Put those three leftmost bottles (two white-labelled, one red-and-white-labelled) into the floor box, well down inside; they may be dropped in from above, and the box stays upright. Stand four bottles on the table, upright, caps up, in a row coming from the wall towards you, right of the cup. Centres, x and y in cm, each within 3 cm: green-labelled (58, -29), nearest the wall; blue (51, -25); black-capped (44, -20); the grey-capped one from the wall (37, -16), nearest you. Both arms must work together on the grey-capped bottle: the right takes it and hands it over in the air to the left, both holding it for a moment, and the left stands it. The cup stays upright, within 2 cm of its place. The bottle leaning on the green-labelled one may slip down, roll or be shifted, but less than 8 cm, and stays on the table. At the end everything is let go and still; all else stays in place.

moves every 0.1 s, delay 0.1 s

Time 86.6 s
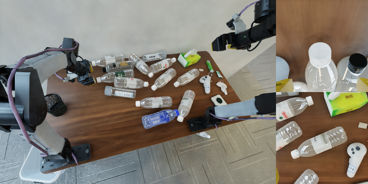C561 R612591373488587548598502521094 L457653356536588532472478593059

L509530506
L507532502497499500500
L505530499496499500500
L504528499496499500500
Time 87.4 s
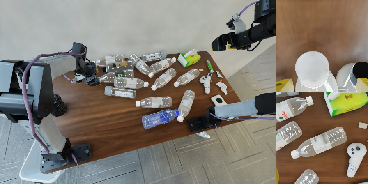C561 R612591373488587548598502521094 L462661360537587533472477593059

L502523494495499500500
L501520494496499500500
L500518493496499500494
L499517493496500500494
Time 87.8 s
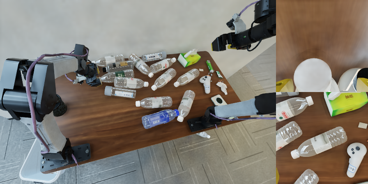C561 R612591373488587548598502521094 L463664360537587532472477593058

L499517492496500500488
L499516491495500500488
L499515491496500501488
L499515491496500501494
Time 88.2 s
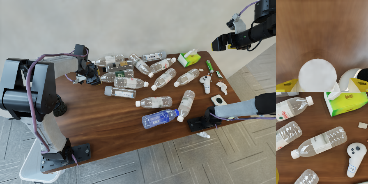C561 R612591373488587548598502521094 L463664361537587532472477593043

L499514492496500500500
L499509495
L500503498
hold
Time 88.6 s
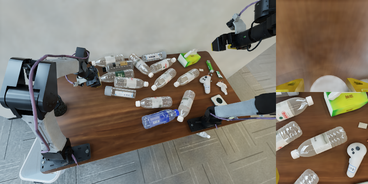C561 R612591373488587548598502521094 L463668358537589529472481594039

L499499500500500500494
L499499500500500500494
L499499500500500500488
L499499500500500500489
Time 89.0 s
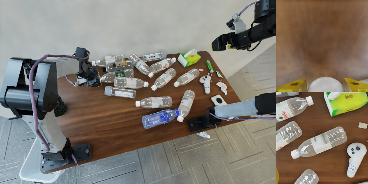C561 R612591373488587548598502521094 L463668358537589529472481594032

L499499500500500500492
L500499500500500500494
L500499500500500500494
L498495496499500500504
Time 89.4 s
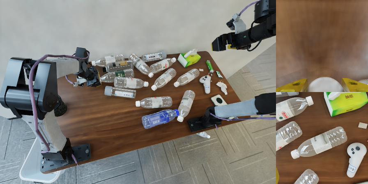C561 R612591373488587548598502521094 L463668358537589529472481594031

L495492492497500500500
L492484489496501500500
L488475487496501500500
L485467489
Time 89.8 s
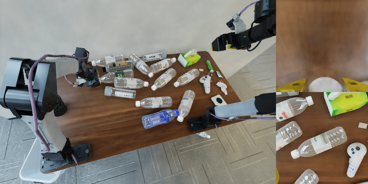C561 R612591373488587548598502521094 L462668356536589526472484595031

L485460494
L487451500504501500500
L489447504506501499500
L492450505507502499500
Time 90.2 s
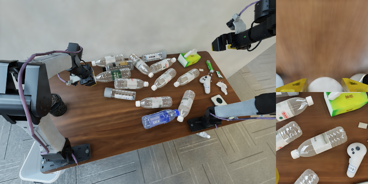C561 R612591373488587548598502521094 L457660354535590524471486595031

L494456505506502499500
L498469503504502499500
L500479501503502498500
L501484500503502498500
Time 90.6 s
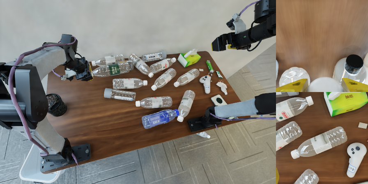C561 R612591373488587548598502521094 L454651356535590527471483594031

L501485502504501498500
L501485503504501498500
L501484503504501498500
L501486503504501499500
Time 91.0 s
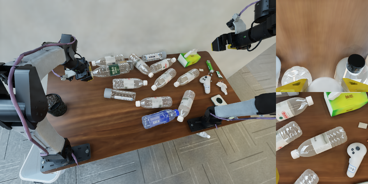C561 R612591373488587548598502521094 L455650355535590527472483594031

L501489504504501499500
L501494503
L501498502
hold
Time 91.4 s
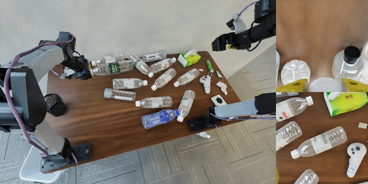C561 R612591373488587548598502521094 L455647355537588529472481594031

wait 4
L497499501501502504500
L495496501502504507500
L491489503505508512500
L488484504508511517500
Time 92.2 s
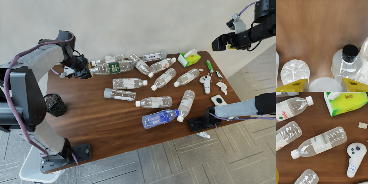C561 R612591373488587548598502521094 L454646356535589530475478594031

L486476506511513520500
L486471507513514522500
L486468508513515523500
L485468508513515523500
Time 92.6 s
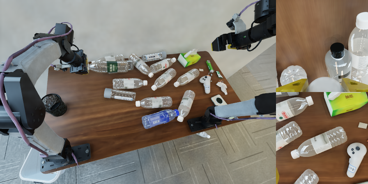C561 R612591373488587548598502521094 L450638359525590536490465593031

L482469508512514524500
L480470507511513525500
L480469508510513526500
L481468508510512527500
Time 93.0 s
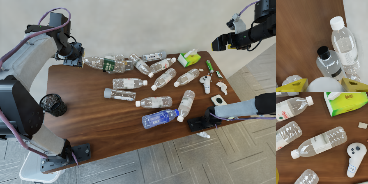C561 R612591373488587548598502521094 L445628362513588545511453588031

L483468507510512528500
L485469506509511529500
L487469506509511529500
L487469507509511529500
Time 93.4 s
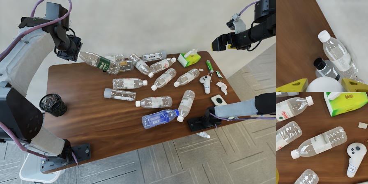C561 R612591373488587548598502521094 L441618365499585553533450580031

L485470506509511529500
L484469508510510529500
L480469510511510529500
L478469512512510529500
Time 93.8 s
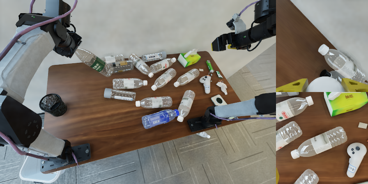C561 R612591373488587548598502521094 L438611366486580559554456572031

L473472514512509530500
L468477514512508530500
L465484516511506530500
L462487518511504530500
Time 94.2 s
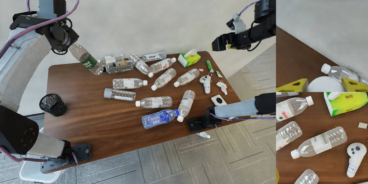C561 R612591373488587548598502521094 L432603368476569568572465560031

L470490523511502530500
L477492526511502529500
L490496529511502527500
L499503532510501525500
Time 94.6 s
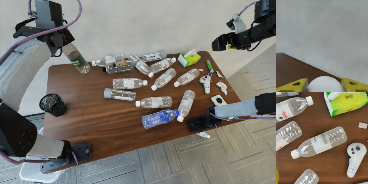C561 R612591373488587548598502521094 L424603373464557574582481554031

L510511534507502522500
L518518535505503519500
L513514525504501513500
L509515519504500510500
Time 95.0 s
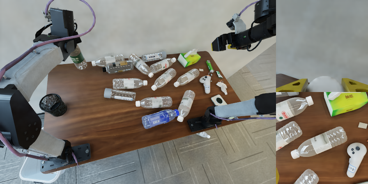C561 R612591373488587548598502521094 L428606382460547579588495548031

L506515514503499507500
L507519514502499506500
L507521511501499505500
L504522508500498504500
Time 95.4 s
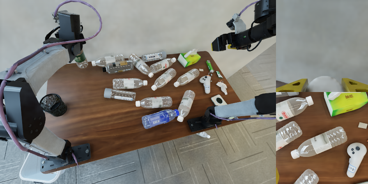C561 R612591373488587548598502521094 L430608385459544580589499546031

L501520505500498503500
L499518504500497503500
L500519504500497503500
L500520504500498503500
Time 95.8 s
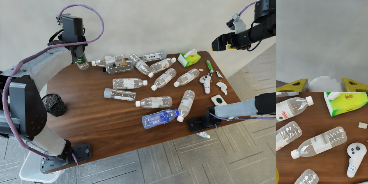C561 R612591373488587548598502521094 L431612386459544580589501546031

L500519503500498503500
L500518503500498502500
L500517503500498502500
L500515503500498502500
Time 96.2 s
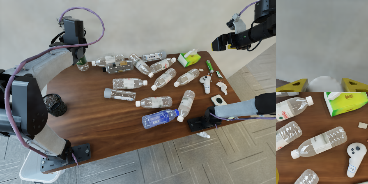C561 R612591373488587548598502521094 L431614386459544579589502546031

L500515503500498502500
L500513503500498502500
L500513502501498502500
L500513502501498502500
L500512502500498502500
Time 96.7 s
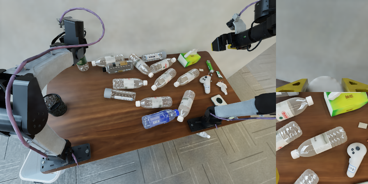C561 R612591373488587548598502521094 L431615386458544579589502546031

L500509502
L501504502
hold
hold
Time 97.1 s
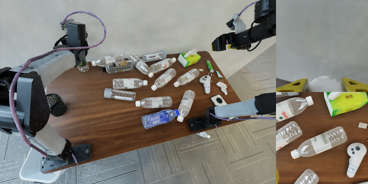C561 R612591373488587548598502521094 L431618387457544579588503547031

hold
hold
hold
hold
L500501500500500500514
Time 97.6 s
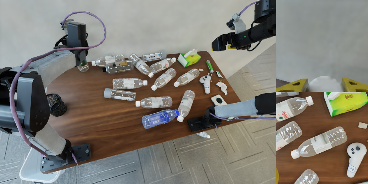C561 R612591373488587548598502521094 L431617387456543579588503547031

hold
L500501500500500500496
L500501500500500500490
L500501500500500500495
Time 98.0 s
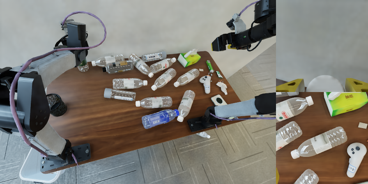C561 R612591373488587548598502521094 L431618387456543579588503547035

hold
hold
hold
L500499500500500500514
L500500500500500500514
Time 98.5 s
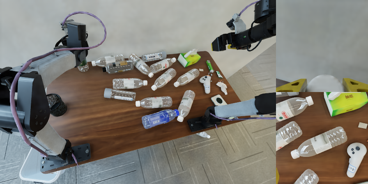C561 R612591373488587548598502521094 L431618387456543579588503547036

L500500500500500500507
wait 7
L501499496499499500500
L501498492497499500500
L504492485496499501509
